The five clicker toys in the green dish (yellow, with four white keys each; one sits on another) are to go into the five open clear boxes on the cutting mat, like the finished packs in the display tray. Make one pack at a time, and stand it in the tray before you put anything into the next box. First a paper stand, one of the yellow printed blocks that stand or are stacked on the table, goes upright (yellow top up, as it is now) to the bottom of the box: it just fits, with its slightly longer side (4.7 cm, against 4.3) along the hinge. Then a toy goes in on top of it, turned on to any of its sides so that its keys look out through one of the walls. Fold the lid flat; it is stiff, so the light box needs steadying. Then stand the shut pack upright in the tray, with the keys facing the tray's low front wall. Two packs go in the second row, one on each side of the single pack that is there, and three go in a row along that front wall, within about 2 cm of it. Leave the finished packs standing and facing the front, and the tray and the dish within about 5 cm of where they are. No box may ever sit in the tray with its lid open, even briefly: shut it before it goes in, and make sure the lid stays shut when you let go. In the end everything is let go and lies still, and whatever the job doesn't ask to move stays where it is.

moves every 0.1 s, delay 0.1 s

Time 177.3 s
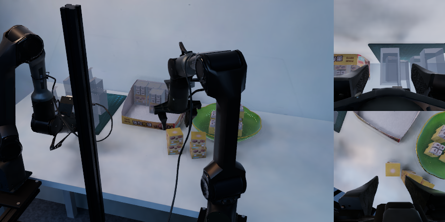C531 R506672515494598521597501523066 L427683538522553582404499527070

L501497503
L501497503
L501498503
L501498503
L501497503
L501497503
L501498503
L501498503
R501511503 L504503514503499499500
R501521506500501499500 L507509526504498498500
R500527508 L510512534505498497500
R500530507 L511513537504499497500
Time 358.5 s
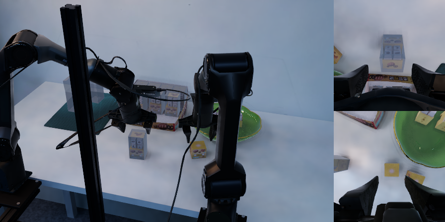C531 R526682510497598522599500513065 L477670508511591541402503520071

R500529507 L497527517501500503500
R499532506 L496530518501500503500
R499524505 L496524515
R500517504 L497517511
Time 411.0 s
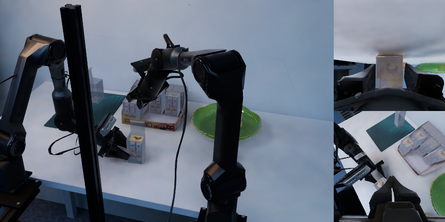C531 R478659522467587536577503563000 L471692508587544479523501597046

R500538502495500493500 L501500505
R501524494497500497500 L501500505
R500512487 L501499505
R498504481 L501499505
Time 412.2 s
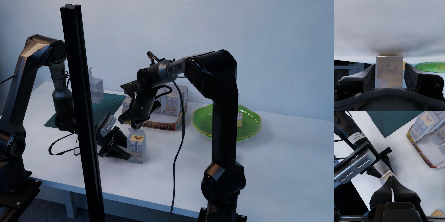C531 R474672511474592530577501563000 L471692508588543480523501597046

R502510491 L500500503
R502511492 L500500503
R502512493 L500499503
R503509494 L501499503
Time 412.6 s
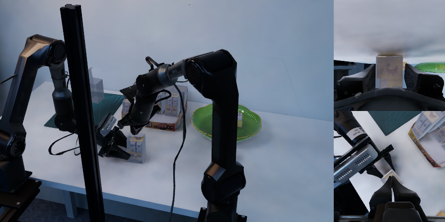C531 R474674510474591531577500563000 L471692508588543479523501597046

R503510495 L500499503
R503513495 L500499503
R504515495 L500499503
R504514495 L500499503
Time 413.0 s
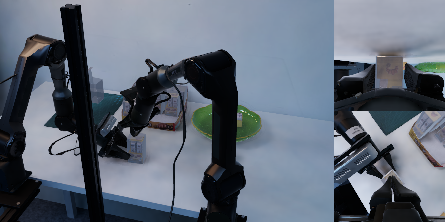C531 R474676509473591532577500563000 L471692508588543480522501597046

R504511495498500498500 L500499503
R505511494498500497500 L501499502
R505511493497500497500 L501499502
R505511493497500497500
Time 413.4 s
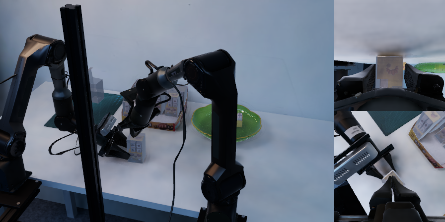C531 R473676510473590533578500563000 L471692509588544480522501598046

R505511492496500497500
R505511492496500497500
R505511492497500497500
R505510492497500497500
R505511492496500497500
R505511492496499497500
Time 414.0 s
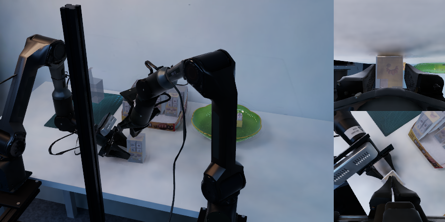C531 R473676510473590534578500563000 L471692509588544480521501598046

R505511492496499497500
R505510492496500497500
R506511492496500497500
R506511492496500497500
R505511492496500497500
R506510492496500497500
R506510492496500497500
R505511492496500497500
R505511492496500497500
R505511492496500497500
R506511492496500497500
R505511492496500497500
R505510492496500497500
R505510492496500497500
R505510492496500497500
R505510492496500497500 L500500500500501500526
R505510492496500497500 L500500500500501500526
R506510493496500497500 L499501499500501500517
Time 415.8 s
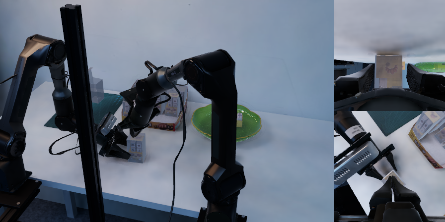C531 R473676510473590533578500563000 L472691509588542481521501598061

R506509493497500497500 L497504497
R505509493497500498500 L496505496
R505509493497500498500 L496506496
R505509493497500497500 L496506495500501503500
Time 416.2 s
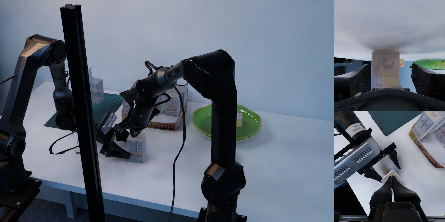C531 R473677510473590533577500563000 L473690510589541481521500598071

R505502494497500498500 L484501498500501503500
R504496495 L472495500500501503500
R503490496499500499500 L467489502501497507500
R502485498 L468485502501492511500
R504484502501501500540 L475486503501487515500
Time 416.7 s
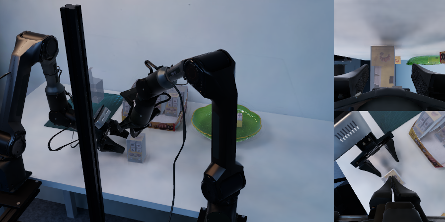C531 R474676509474591532578500563000 L467685513590542485518498598071

R505483506503503502540 L479488505501483517500
R506481510504504504540 L482489507501480516500
R507481511504504504533 L484489508501477514500
R520488509503506502520 L485489508499476512500
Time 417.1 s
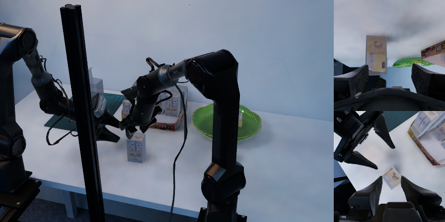C531 R476674509475591532578500562052 L462677517585553503499496600071

R530494506501509501507 L486489509498475511500
R539500503500511500500 L488489510497475510500
R541502502500512500500 L489490511495475509500
R542502502500512501500 L491492512493475508500
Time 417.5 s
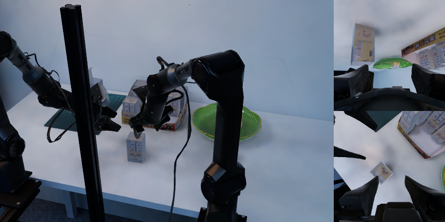C531 R485675510479592533584500554065 L460670521577559525473496596071

R541501503501512501500 L493491514493474506500
R541501503501513501500 L498494508491475507500
R541501503501513501500 L501498501488476507500
R541501502501513500500 L504503492486478509500
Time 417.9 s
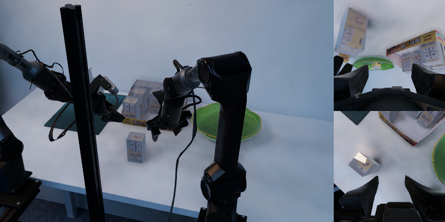C531 R500678509485593533591500542065 L462665524566564539448502585071

R541501502501513500500 L505506487485479510500
R541501502501514500500 L506509484485479511500
R542501502501515500500 L505513482485479512500
R542500501500515500500 L504516481486479514500
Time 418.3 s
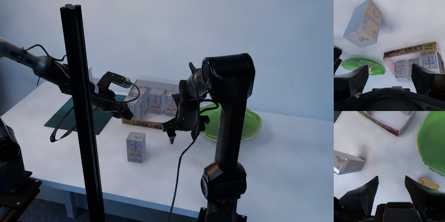C531 R513680508491594532596500527065 L467663520553574541430511571071

R542499500500515500500 L504516480487478515500
R542499499499516500500 L503515480488478515500
R542499497498516500500 L502514481489479515500
R529498497499511500500 L497512487493485512500
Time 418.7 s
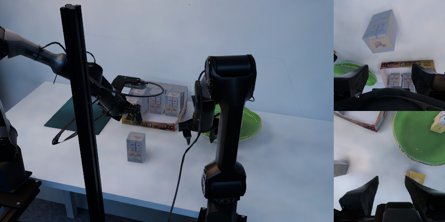C531 R527682508497595531600500509065 L473665514536584540415513551071

R526498495498510500500 L495512488494487512500
R524497495498509500500 L495512489495488512500
R525497495497510500500 L496511489495488512500
R519496497498507500500 L494509491496491511500
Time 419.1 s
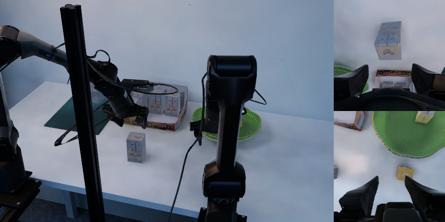C531 R536682506501596528600499497065 L475667510525589537407511535071

R515495498499506501500 L492508493497493510500
R514494500499505501500 L492508494498494510500
R513493500499505500500 L492508494499494510500
R511493501499504500500 L491508494499495509500
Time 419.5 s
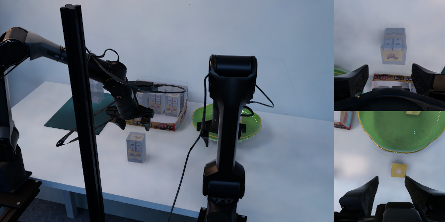C531 R541683504502597524600500490065 L477668508518592535404509527071

R510494501500504500500 L491508495499495509500
R511494501500504500500 L491507495499496509500
R511494501500504500500 L491507495499496509500
R509494501500504500500 L490507496499497509500
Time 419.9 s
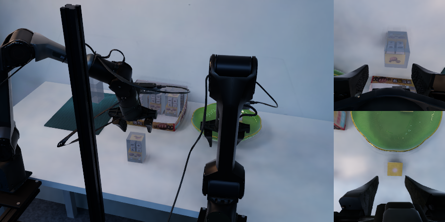C531 R544682503503597522599500486065 L478668506514593534403507521071

R506494502 L489506498500498508500
R503495503 L488506499501499507500
R503495504 L488505499501500507500
R503495504 L488505499501501507500
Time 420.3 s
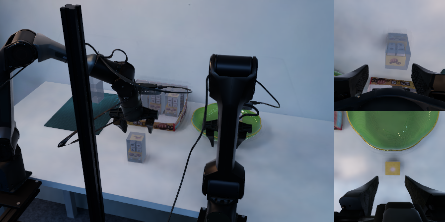C531 R545682502503598521599500485065 L479669506512594533402506518071

R502495504 L488505499501501507500
R502495504 L488505499501501507500
R503495504 L488505499501501507500
R503495504 L488505499501501507500
R503495504 L488505499501501507500
R502495504 L490505500501501506500
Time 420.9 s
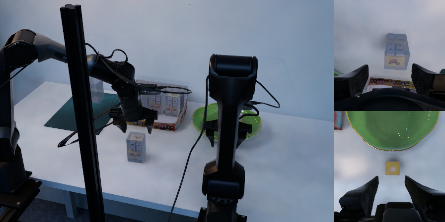C531 R545682502503598521599500485065 L478669505511594533402505518071

R503495504 L493505500501501505500
R502495504 L495503501501501503500
R502496503 L497502501
R501496503 L497502501
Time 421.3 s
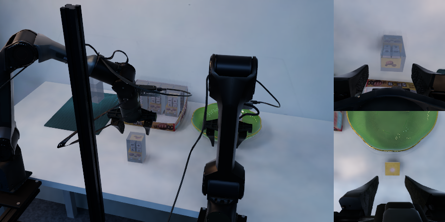C531 R545682503504598521599500485065 L477669505508594533402502518071

R501496502 L497502501
R501496502 L497502501
R501496502 L497502501
R501496502 L497502502
R502496503 L498501501
R501497502 L498501501
R501497502 L498501501
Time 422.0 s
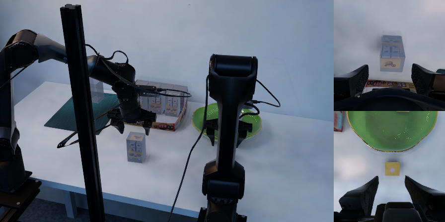C531 R545681503504598521599500484065 L476670505508594533402502518071

R501498501 L498501501
R501498501 L498501501
R501498501 L498501501
R501498501 L499501501
R501498501
R500498501
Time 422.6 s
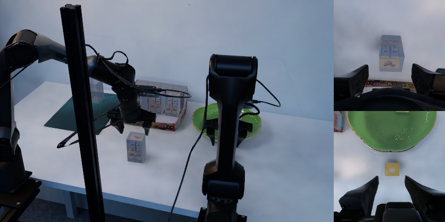C531 R545681503504598522599500484065 L476670505507594534402501519071

R500498501
hold
R501509504 L500511504504503499500
R503520506 L500521507508505499500
R503528508 L502528510508505498500
R502531507 L507529511505503497500
R501525504 L507521509502501497500
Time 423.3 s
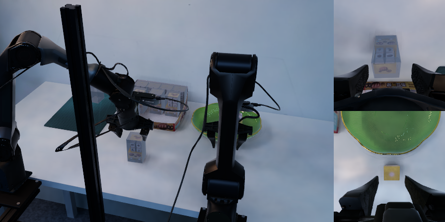C531 R546686505504597522599500483065 L474677507507591540403497524071

R501519502 L506514507501500497500
R500513500 L504508506500499497500
R500511499 L503506505500498497500
R500508498 L502504504
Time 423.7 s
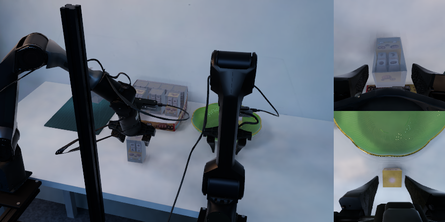C531 R546691507504597523599500483065 L476681509509590542404497526071

R500506497 L502502503
R500505497499500500493 L501501503499499498493
R500505496499500500493 L501501503499499498493
R500505496499500500486 L501501502499499499486
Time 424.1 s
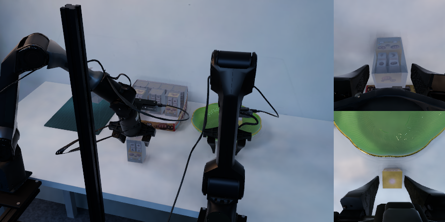C531 R546692507504597523599500483060 L476682509510590542403498526067

R500505497499500500486 L501500501499499499486
R500505497499500500486 L500500501500499499486
R500504497499500500486 L501500501500499499486
R499504497500500500486 L501500501499499499486
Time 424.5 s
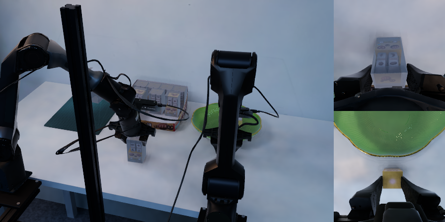C531 R547692507504597523599500483041 L476682509510590542403499525052

R499504497500500500486 L501500501499499499493
R500504497500500500493 L501500501499499499493
R500504497499500500493 L501500501499499499493
R499491497499499500493 L501493501
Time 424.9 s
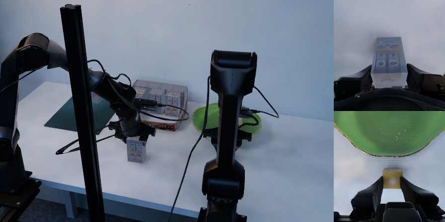C531 R547692507504597523599500483039 L476682509510590542403499525051

R498479496 L501487501
R492469496501497500490 L501482501
R486464497503495500490 L502477502
R477468498506492499490 L503475506
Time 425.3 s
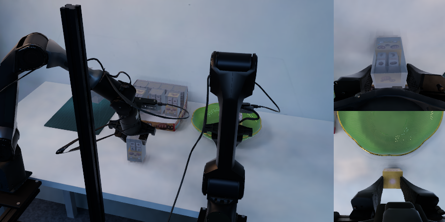C531 R546686506504597523599500483039 L476680509509591541403498526051

R470471498507490499490 L503475510500498498490
R466474497508488500490 L502476512500498497490
R465478494508488500490 L502476512500498497490
R465480493508488500490 L502479515500498497490
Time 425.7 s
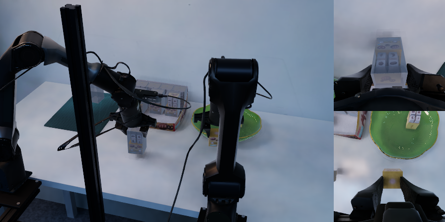C531 R537675507501594533600501494039 L477675512509590542403499525051

R465480493508488501490 L503481517500497497490
R466479494508488501490 L503482519500497497490
R466478494508488501490 L504483519500497497490
R466479493508488502490 L504481526500498497490
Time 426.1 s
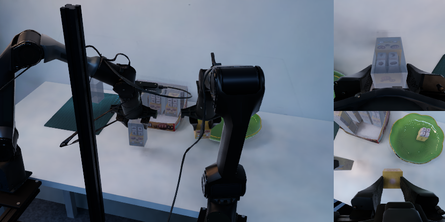C531 R525666506495590542600502508039 L477671517510590542403500523051

R467479493508488502490 L505479532500498496490
R467479494508488502490 L505479537500498497490
R466478495508488502490 L505481538500498497490
R466477496508488503490 L506486539
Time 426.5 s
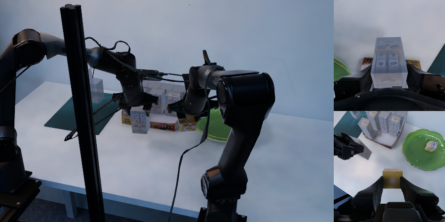C531 R514659505486586549598504521039 L479665527511590543402502521051

R466474497508488503490 L506490539500500499490
R466473498508489503490 L507495540
R465473498508489504490 L508498540500502500490
R466473497508489504490 L509502539
